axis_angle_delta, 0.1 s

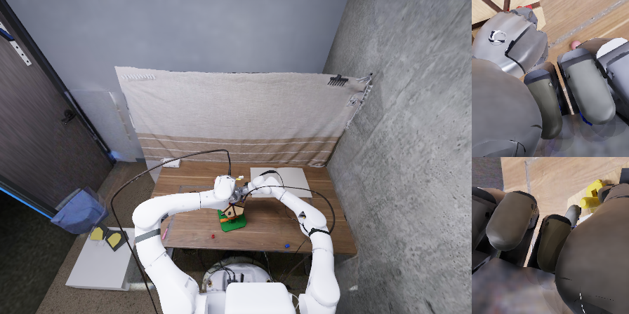R 616 83 205, 55 17 -82, 27 -96 -2, 26, tips -13 -149 235, -10 -178 234, 4 -138 136, 28 -137 128, 36 -151 114. L 531 75 378, -22 6 -97, 95 25 -20, 93, tips -68 118 222, -69 225 220, -24 140 124, -1 144 121, 16 150 113. Camera -42 73 1317, 67 -2 -74, -2 -100 1

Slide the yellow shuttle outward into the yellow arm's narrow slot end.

right rotation: 0.63 0.56 -0.54 0.1; gripper: 2.5; thumb: 0.0 -0.1 0.0; index: 0.0 0.0 0.0; middle: 0.0 0.0 0.0; ring: 0.0 0.0 0.0; little: 0.0 0.0 0.0
left rotation: 0.59 -0.76 -0.28 0.1; gripper: 9.4; thumb: 0.0 0.0 0.0
